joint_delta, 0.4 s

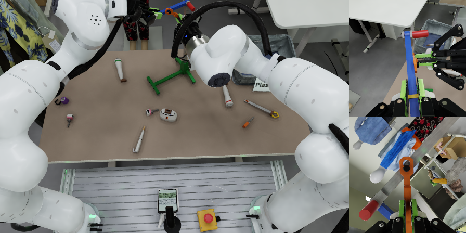R joints 41 -4 -9 -113 -126 164 -94, 623 -48 383, 94 28 -19, -33 64 -70, 11. L joints -14 -4 -8 -104 -54 140 72, 603 34 426, 40 -77 -50, -89 -46 0, 17. Camera -140 -8 1093, 45 -1 -89, -4 -100 -1

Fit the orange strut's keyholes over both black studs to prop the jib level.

R500500500500500500500513 L498498501496499501501513
